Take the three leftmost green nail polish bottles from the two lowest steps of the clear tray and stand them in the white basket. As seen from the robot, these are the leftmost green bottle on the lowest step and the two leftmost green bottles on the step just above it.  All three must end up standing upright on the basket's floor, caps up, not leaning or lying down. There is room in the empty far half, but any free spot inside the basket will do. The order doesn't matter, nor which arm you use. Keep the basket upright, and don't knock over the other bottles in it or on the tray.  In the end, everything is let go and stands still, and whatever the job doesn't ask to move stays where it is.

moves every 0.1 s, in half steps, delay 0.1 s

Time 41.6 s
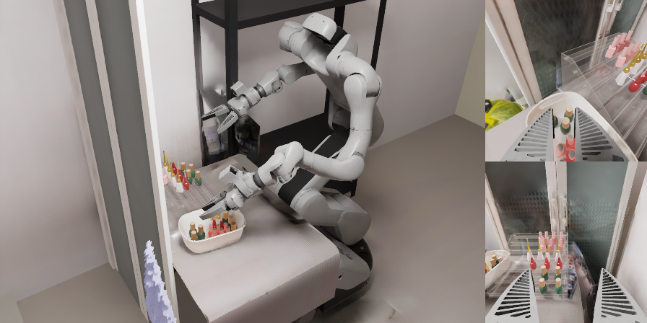C534 R463766699422535449446502584119e609717771 L467784583422561510512500599043e601754608

L534476506502502508507e553496497
L521492497
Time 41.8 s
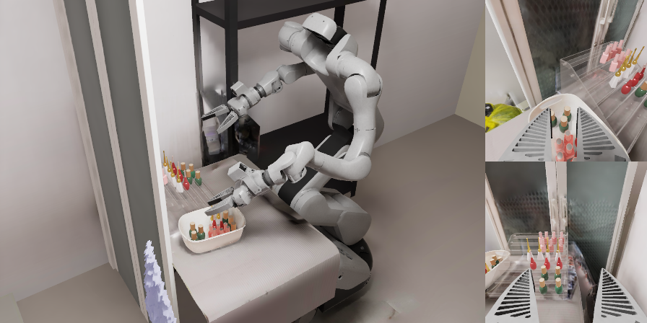C534 R463766699422535449446502584119e609717771 L470781584420559511513499599049e606754609

L508500498
hold
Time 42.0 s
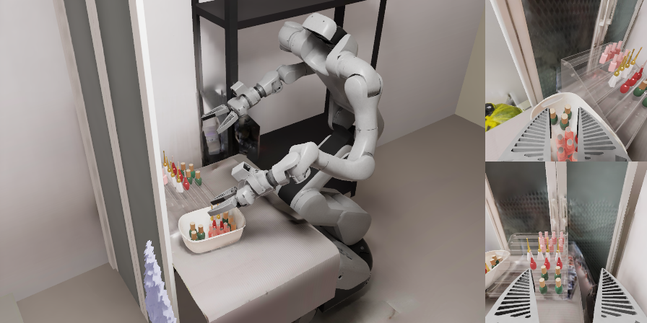C534 R463766699422535449446502584119e609717771 L471782584420558511513499599049e608754609

hold
hold
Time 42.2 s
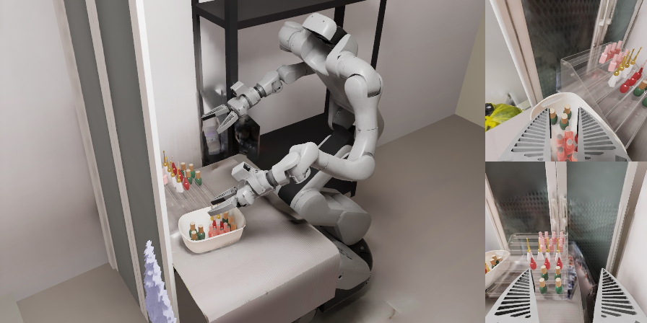C534 R463766699422535449446502584119e609717771 L471781584420558511513499599049e608754609

hold
hold
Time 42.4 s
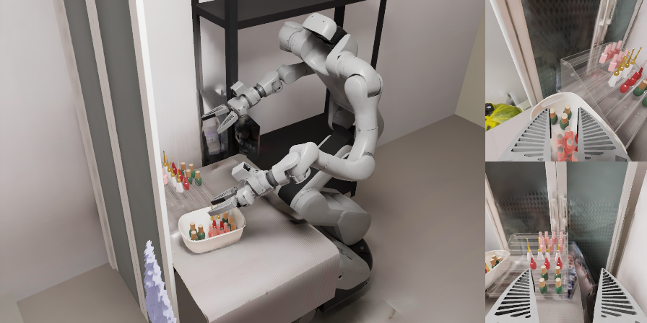C534 R463766699422535449446502584119e609717771 L471781584420558511513499599049e608754609

hold
hold
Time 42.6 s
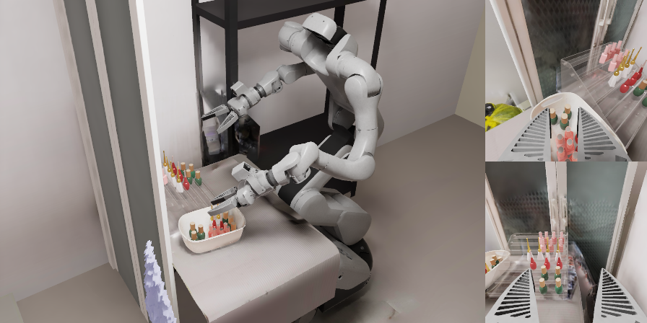C534 R463766699422535449446502584119e609717771 L471781584420558511513499599049e608754609

hold
hold
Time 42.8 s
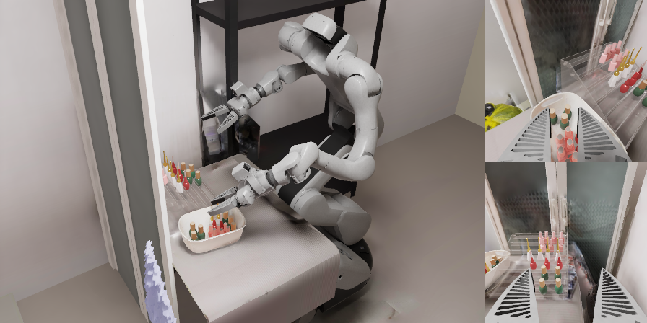C534 R463766699422535449446502584119e609717771 L471781584420558511513499599049e608754609

hold
hold
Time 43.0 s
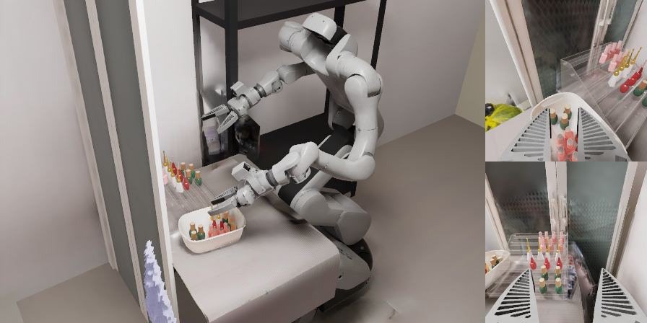C534 R463766699422535449446502584119e609717771 L471781584420558511513499599049e608754609

hold
hold
